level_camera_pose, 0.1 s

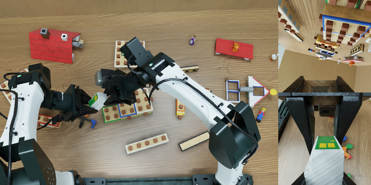R -100 709 234, -75 59 -29, -21 21 96, 30. L -147 742 216, 77 63 3, -20 19 96, 31. Camera 906, 0 94 34, 100 0 0
R475677308425559471479521596030 L463685304577563503480519596031

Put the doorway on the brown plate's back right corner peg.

R475677309425559471479520596000 L464686304578562502480522596000
